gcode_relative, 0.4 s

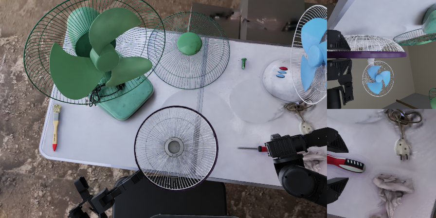R 264 -376 67, 7 -30 -95, -97 -24 1, 50. L 170 119 86, 58 -81 -2, -12 -10 99, 16. Camera 198 37 993, 22 0 -98, 1 -100 0

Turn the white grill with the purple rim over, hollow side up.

T1 G91 G1 X-0.3 Y-0.1 Z-0.1 A0.0 B0.0 C0.0 S49.9
T2 G91 G1 X0.1 Y0.1 Z-8.3 A-4.7 B6.2 C-0.5 S0.0
